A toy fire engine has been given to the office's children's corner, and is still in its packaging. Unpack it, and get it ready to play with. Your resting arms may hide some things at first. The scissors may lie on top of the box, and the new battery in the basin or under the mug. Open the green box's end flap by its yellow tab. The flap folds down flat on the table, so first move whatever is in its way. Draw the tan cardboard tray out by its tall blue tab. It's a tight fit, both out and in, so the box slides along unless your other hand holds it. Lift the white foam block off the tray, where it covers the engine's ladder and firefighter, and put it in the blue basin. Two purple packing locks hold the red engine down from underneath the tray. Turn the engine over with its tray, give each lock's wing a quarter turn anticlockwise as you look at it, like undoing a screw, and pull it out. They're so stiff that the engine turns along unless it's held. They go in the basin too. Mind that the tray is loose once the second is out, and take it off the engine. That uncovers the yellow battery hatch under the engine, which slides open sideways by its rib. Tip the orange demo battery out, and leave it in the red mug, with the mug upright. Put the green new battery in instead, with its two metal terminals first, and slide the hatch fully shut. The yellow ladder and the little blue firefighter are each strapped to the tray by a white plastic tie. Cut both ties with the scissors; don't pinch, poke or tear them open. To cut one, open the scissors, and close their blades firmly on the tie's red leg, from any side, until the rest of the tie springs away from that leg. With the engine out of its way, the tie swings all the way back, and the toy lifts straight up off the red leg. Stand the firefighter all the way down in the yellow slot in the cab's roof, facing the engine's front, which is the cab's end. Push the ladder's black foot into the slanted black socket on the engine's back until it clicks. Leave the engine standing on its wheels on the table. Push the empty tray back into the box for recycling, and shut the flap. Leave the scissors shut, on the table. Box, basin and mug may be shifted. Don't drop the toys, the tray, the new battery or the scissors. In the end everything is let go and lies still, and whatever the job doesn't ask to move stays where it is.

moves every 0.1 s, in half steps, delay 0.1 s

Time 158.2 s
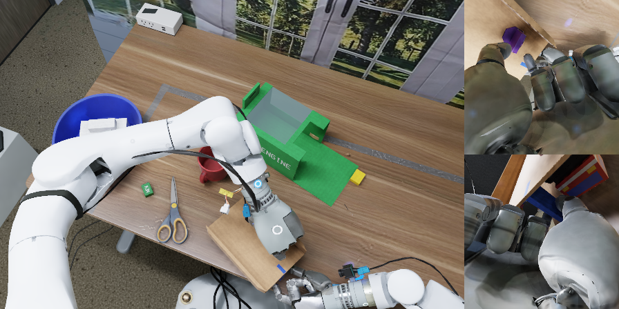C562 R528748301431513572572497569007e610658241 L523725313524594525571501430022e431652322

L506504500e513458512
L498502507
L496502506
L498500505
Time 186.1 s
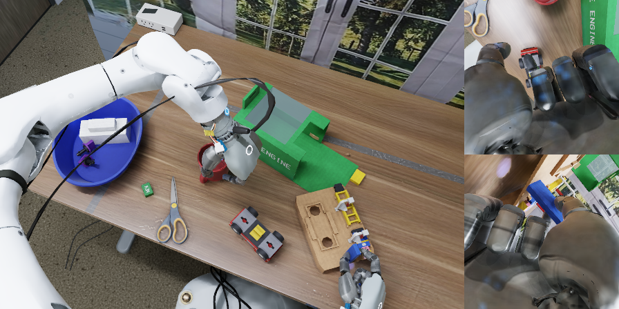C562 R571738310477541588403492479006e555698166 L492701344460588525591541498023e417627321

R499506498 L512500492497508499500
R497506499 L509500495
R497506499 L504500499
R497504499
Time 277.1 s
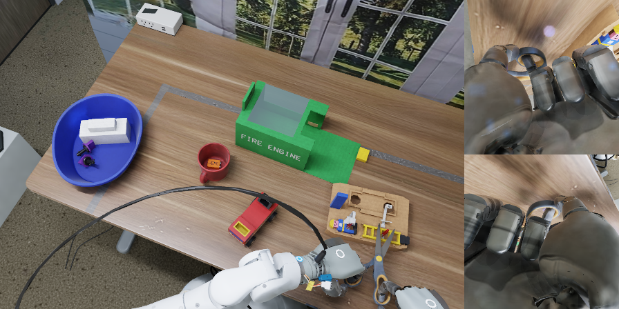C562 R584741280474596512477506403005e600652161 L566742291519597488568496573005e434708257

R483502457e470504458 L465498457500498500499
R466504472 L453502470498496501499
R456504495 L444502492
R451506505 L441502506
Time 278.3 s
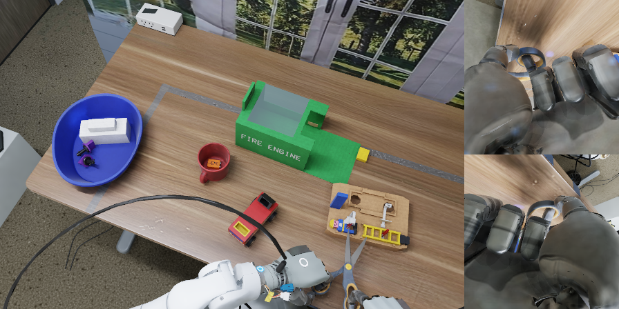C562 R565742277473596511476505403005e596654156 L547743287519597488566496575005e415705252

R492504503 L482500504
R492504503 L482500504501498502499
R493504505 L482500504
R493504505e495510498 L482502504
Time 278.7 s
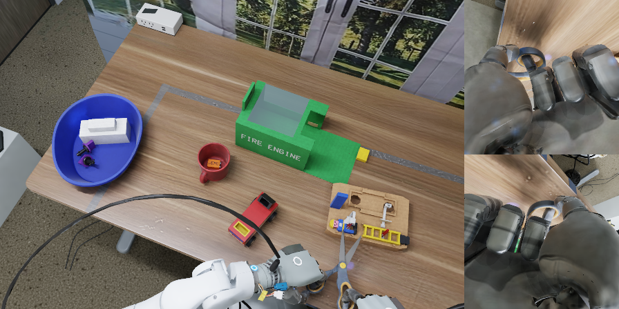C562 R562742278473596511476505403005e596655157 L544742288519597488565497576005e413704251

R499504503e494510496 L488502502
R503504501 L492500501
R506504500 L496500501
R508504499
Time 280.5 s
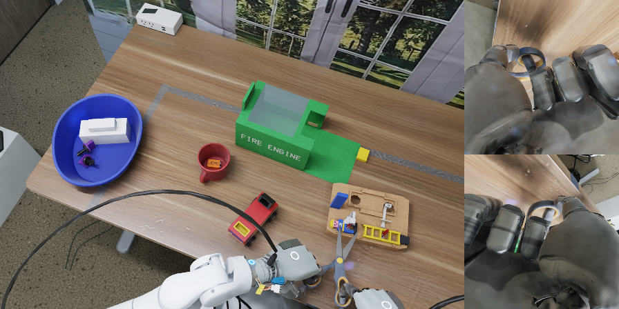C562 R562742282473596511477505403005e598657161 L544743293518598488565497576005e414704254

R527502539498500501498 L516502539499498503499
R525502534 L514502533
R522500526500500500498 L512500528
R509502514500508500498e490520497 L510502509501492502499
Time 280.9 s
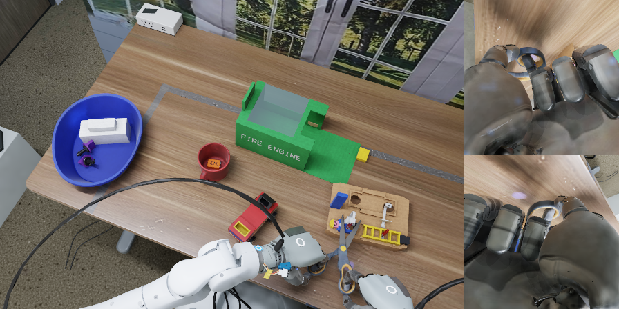C562 R565742289471595510478504403005e601659166 L547742299517598488565498576005e418705257

R498502507500516500498e479526482 L509504495501486502499
R488502502500518500498 L509504484498482501499
R488502502500518500498 L509502484498482501499
R492502501500512500498 L506504487498488501499
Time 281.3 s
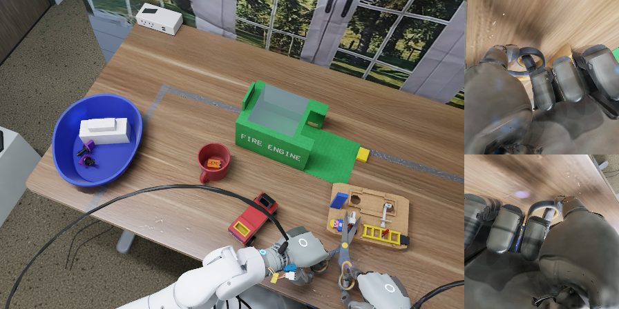C562 R564742290473595514467504406005e599662164 L549742298518598491556497583005e421707253

R494502500500510500498 L504504488497492499499
R497500503500510500498 L505502490497492499499
R495500504500510500498 L506500492498490501499
R495500504500510500498 L507500491500488500499
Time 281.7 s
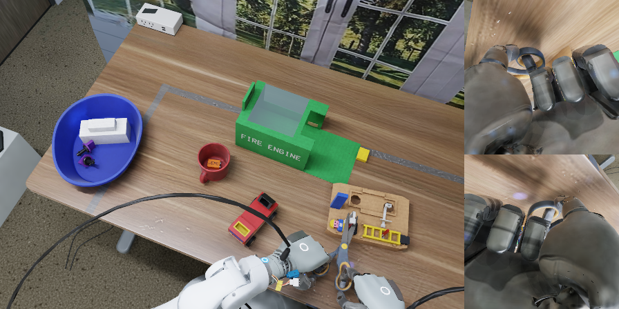C562 R562742290474595515462504408005e597664163 L549743297518598491552498586005e422707249

R499500503500508500498 L506500492499492498499
L504500492
L504500494
L504500494
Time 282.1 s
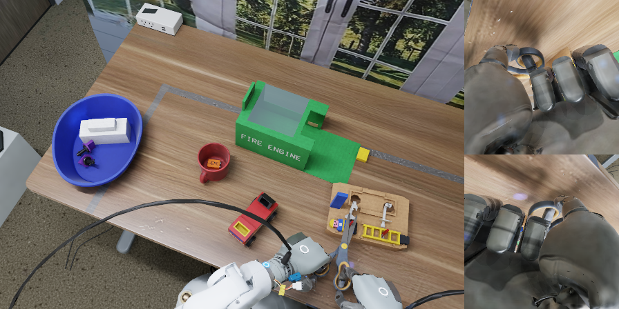C562 R562742290475595515459504409005e596665163 L549743297518598493549498587005e423708247

L504500494
L504500494
L504500494
L504500494
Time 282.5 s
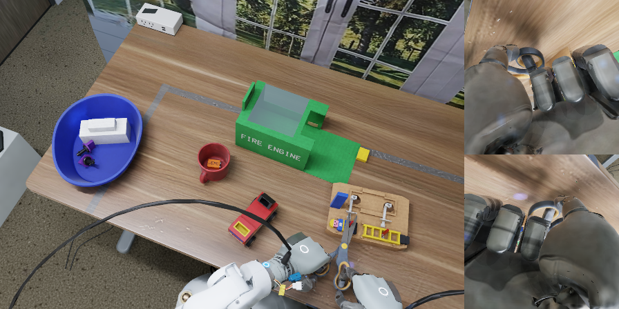C562 R562742290475595516459504409005e596665163 L549743297518598492548498588005e423708247

L502500495
L502500495
L502500495
L502500495
L502500495
R512500498500484500498 L493500505500516500499
R526500495500470500498 L484500514500530500499
R521498482501474497498 L475498507503528501499
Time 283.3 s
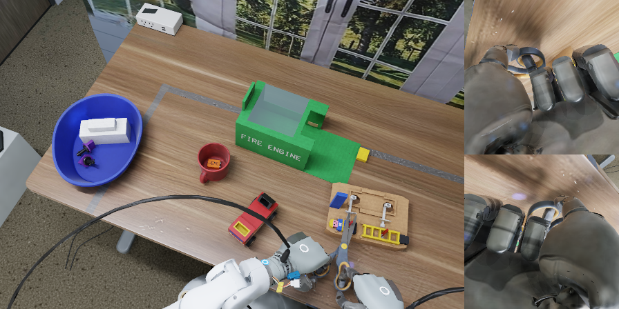C562 R563742289472595513468503405005e597663163 L549743297519598488557499582005e421707250

R511498471501486497498 L471498496503516503499
R491498452499494498498 L467498467503508503499
R482496443 L463496451
R461484457 L450486461501500502499
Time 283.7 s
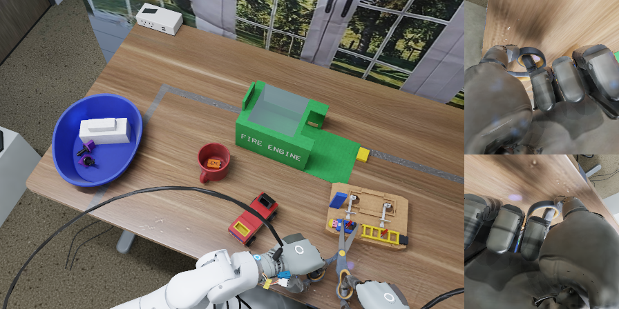C562 R561741281472595512475504403005e597659160 L544741291518598489563497578004e414704253

R447474477 L439474479
R441466500 L435466502501496502499
R439466513500502500498 L433466515
R456476514 L452476515
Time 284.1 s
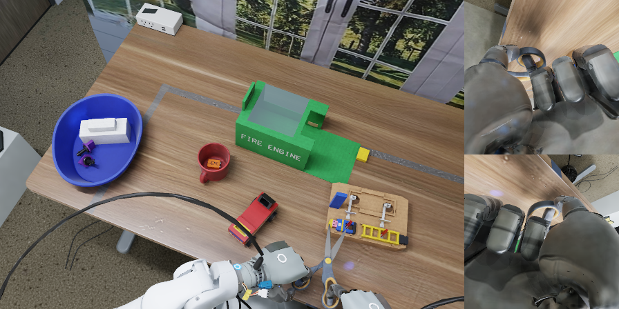C562 R550735280472595511474503403005e595658157 L532736289518598488562499579004e404699249

R455480518501500497498 L449480518504494501499
R444484522501496497498 L437484520502492499499
R455488516 L450488516501494502499
R454494521499494498498 L448494516503490501499
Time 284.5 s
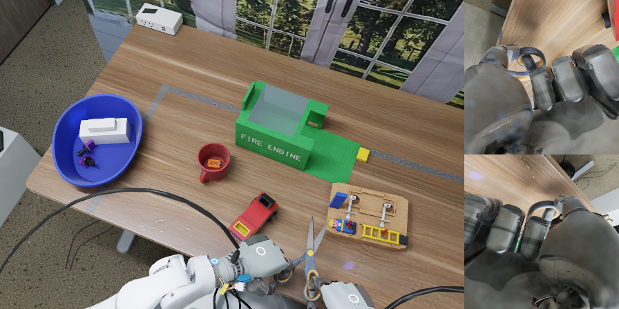C562 R540731283472595511475504403005e597662162 L523732292519598489559498581004e395693246

R444498527499492498498 L437498520503486501499
R458498519499494498498e504538535 L450500514501490502499
R456500520499494498498e494548532 L450498516501490502499
R444498527502492499498 L439498520503486501499
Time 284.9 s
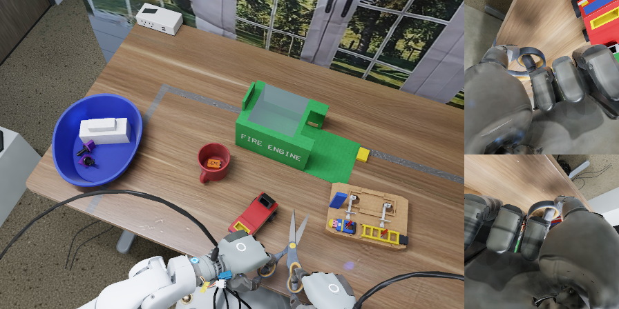C562 R531731287473596509480504402005e599669170 L514732295521597490552498585004e388687242

R458500519502492499498 L452498515503490501499
R456502520500494500498 L450500516501490502499
R444500528499492498498 L440500522503488501499
R457500522 L453500517503492501499
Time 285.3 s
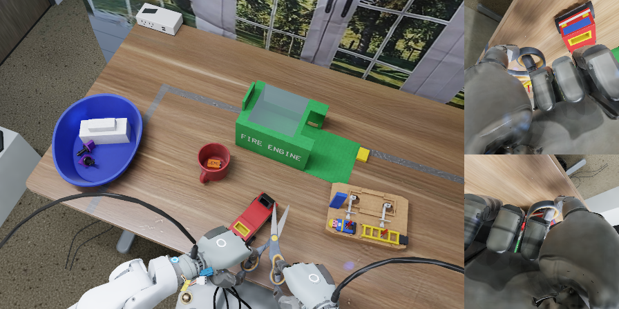C562 R521730292473596509486505401005e596679178 L504731299522597493544496590004e382680236

R457502522500494500498 L450502516501492504499e477462483
R444502528500494500498 L440500522501488502499
R461504521 L455502516501492502499
R459504521499496498498 L455504516501494502499
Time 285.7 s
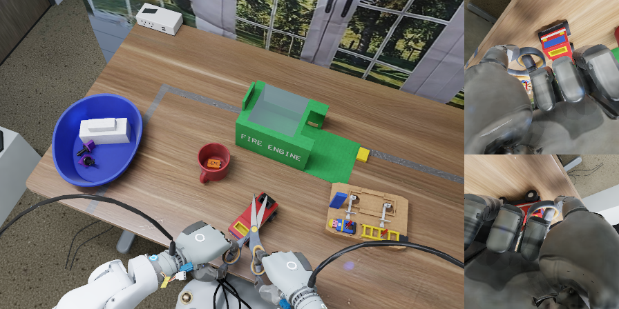C562 R512730297472596508489505401005e590690186 L495731302523597495538496592004e378673231

R449506529501494497498 L444504522503490501499
R461506521 L455504516501492504499
R461506521499494498498 L454504514501494502499
R449506529499494496498 L444502522502492499499
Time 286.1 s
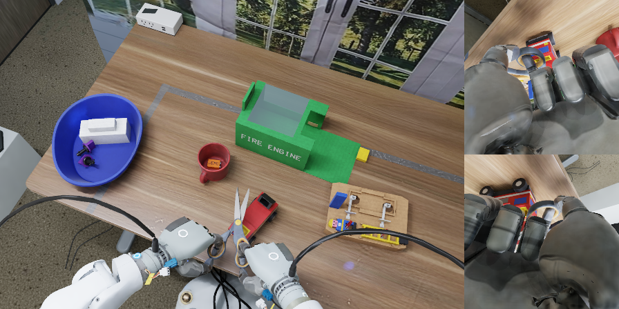C562 R503730301473596507493506400005e584697193 L486731306524597496533495594004e376668226

R463506522 L457504517501494502499
R461508521499496498498 L457504516501492502499
R449506529501494497498 L445502524501490502499
R462506520 L457504517501494502499
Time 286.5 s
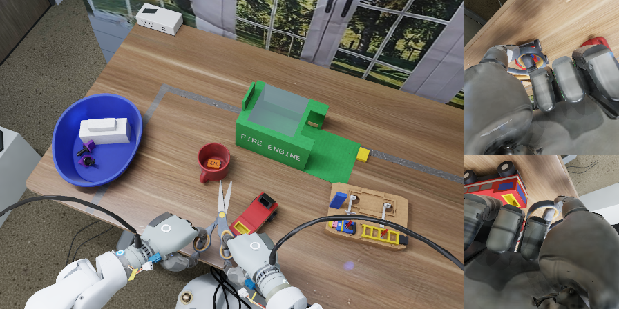C562 R493730306474596506497506400005e577703201 L477731310524597498526495596004e376665221

R463506522499496498498 L457504517501494502499
R449508529499494498498 L444504522501490502499
R461506522 L455502518501494502499
R463510522499496498498 L458506519501494502499
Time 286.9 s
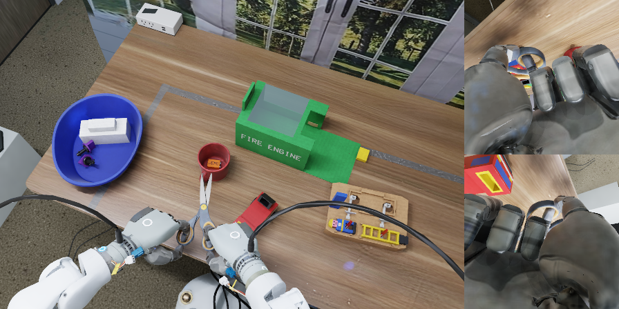C562 R484731311474596506500506400005e570706209 L468731313524597500521495598004e376663218

R451514530501496497498 L450510526503490501499
R464512524 L460508519501492502499
R470526523 L466522518500492500499
R463538532499498496498 L463534528500490500499
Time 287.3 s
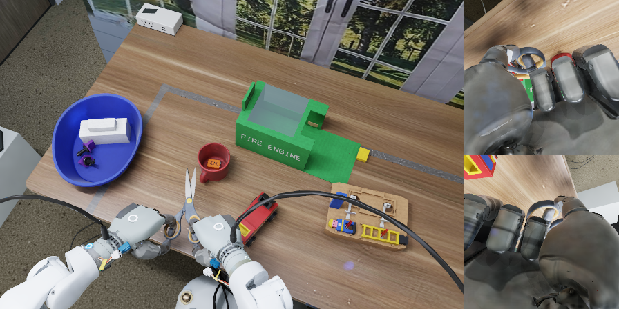C562 R476732316474596506503507400005e564708216 L461733317525597502514494599004e376663216

R464554536 L467550533501490502499
R471558538501502496498 L476554534503490501499
R477562532 L482558528501490502499
R481556524499504498498 L487552522498490501499
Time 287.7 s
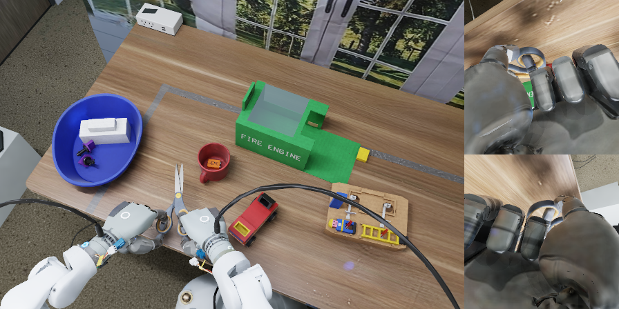C562 R468742323475597506503507400005e558708220 L455743324525597505506493600004e378667218

R488546519 L492540518498494501499
R491540512499506498498 L498534511501494502499
R496534506499508498498 L502530506501494502499
R498532501499506498498 L504528501
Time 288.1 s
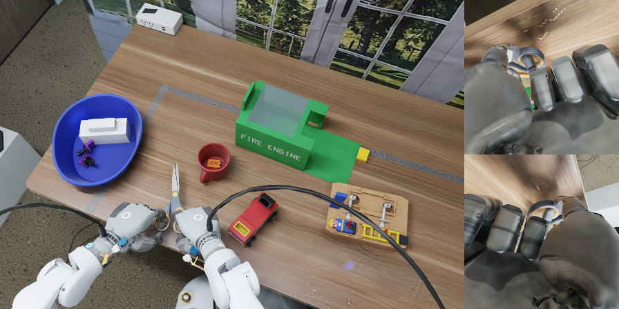C562 R465749325475597507499507400005e553709221 L455750326525597506500494600004e380671219

R500528500499504498498 L502524499501496502499
R501522502499504498498 L503518501
R500520500500504500498 L502518499500498500499
R503520501 L503516501
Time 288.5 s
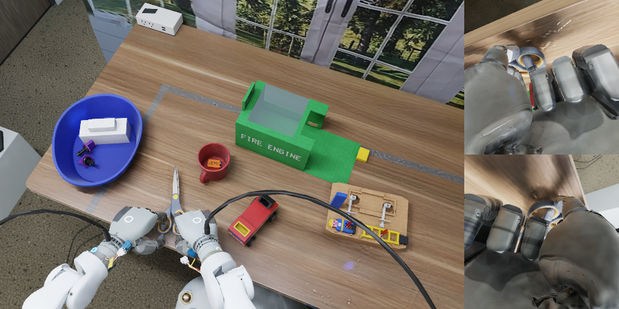C562 R464753325476597507497507400005e551709221 L455754326525597507498493600004e381673219

R502520499 L502518499
R503516501499504498498 L502514499
R503510501 L502508499
R503506501 L502504499
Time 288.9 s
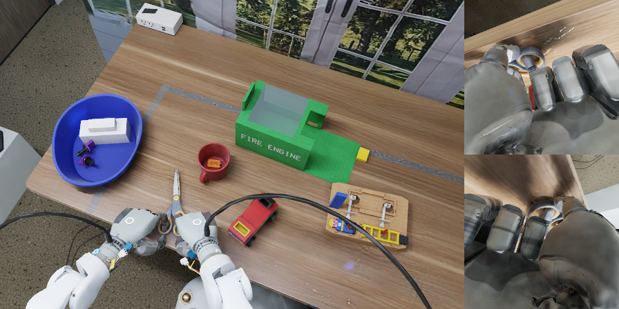C562 R464756325476597507496506400005e550709220 L455757326525597507497494600004e382675219

R504504501
R504504501
R503504501
R504504501
R504502501
R502504499
R502504499
R504504499
R503502501
R503504501
R502504499
R502500499500500500514 L502498499498498501514
R503498501500500500509 L502494499498498501510
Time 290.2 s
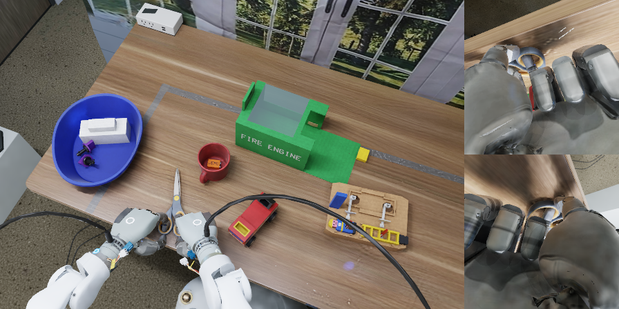C562 R464756326476597507496506400005e550709220 L455757326524597507498494600004e382675219

R502498499500500500509 L502494499500500500510
R504502499499500498505 L497496503502498499506
R504504499 L495498504
R504504501 L493498505
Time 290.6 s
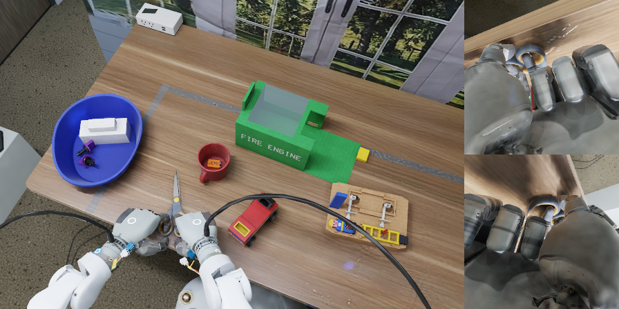C562 R464755325476597507496506400013e550709220 L456756326524597506498494600014e382675219

R504502501 L493498505
R504504501 L493498505
R502476499 L493498505
R502450499 L493498505
R537430504498498494505 L495472504
R576426505495494485505 L497448503
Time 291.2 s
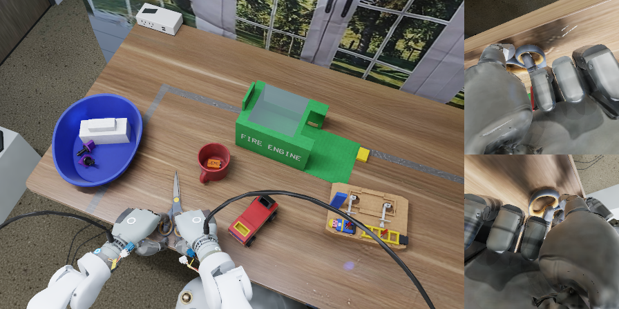C562 R466748324478597504497504400015e553708222 L455755326524597506497494600014e382674219

R589438513498496482506 L521440505498504494500
R576450515502498487500 L543448506494508489500
R568464507498498488500 L553452506493510486500
R544480505499500492500 L535466509499506490500
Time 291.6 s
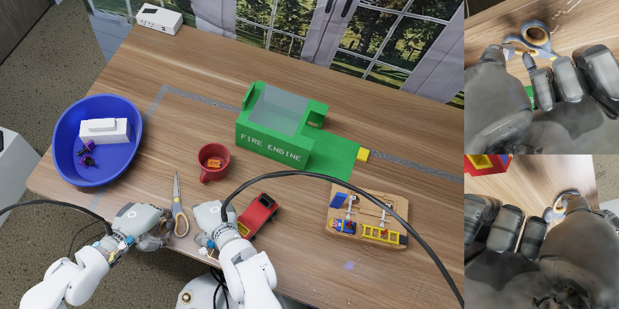C562 R482739325489599501500501400020e561706226 L462745326531595500501499600014e381673220

R547480507502502493505 L538474510500506494507
R561486499499500490505 L555476506497506492507
R570484505500502487500 L563470505497506491500
R570482507502502489500 L565474504497504491500
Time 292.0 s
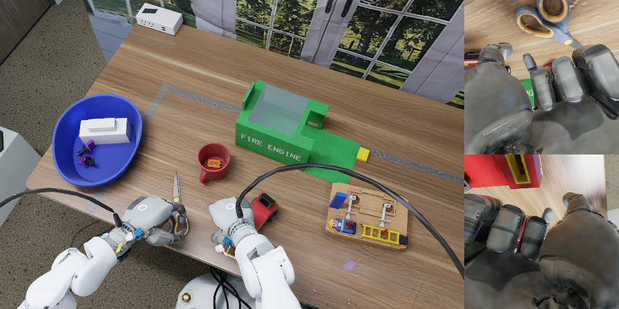C562 R493736326495600501500501400024e568704226 L470741326536593497504501600020e382676224

R571488502502502489500 L568478505497504491500
R563492503500504489500 L560480502497504492500
R561492504501504491507e540482500 L560482502497504492505
R569492503502504489507e547478496 L567482504497504492505
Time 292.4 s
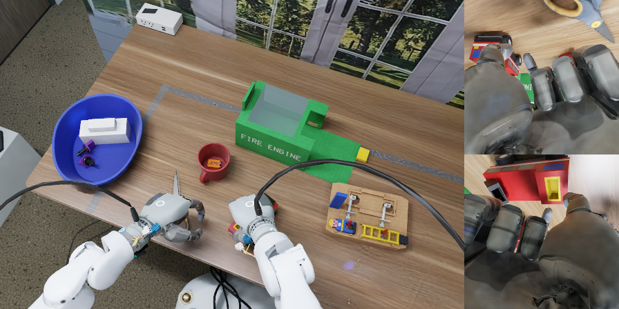C562 R505734325502600501499501400027e575702226 L482738327540591494506504600022e384681228

R558494502503506490500 L554484502500504494500
R554492502504506492500 L554484502500502494500
R566494500501506491500 L561488504497502492500
R549498500500504494500 L549488501500502494500
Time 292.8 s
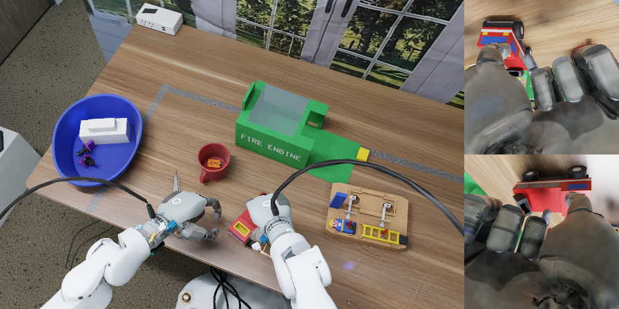C562 R518733326509600502495503400030e582699224 L493736327544589491508506599024e388686233

R544496499502504493505 L546488503501502496500
R556496497501504491505 L556490501498500494500
R570496498501506491505e542474487 L568486501500502494505
R568494499502508493500e542472487 L568486501500502494505
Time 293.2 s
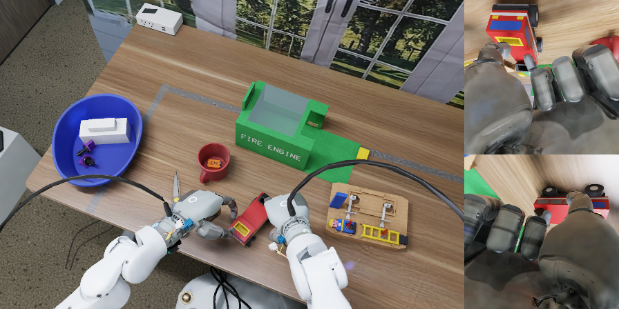C562 R528732325514599502493503400035e588695222 L503735327546588490509506599026e393691237

R565492502503508490500 L566488502499502492500
R561492499503506490500 L566490502499502492500
R561492499502506493500 L563496503
R561494499502506493500 L562496501499500496500
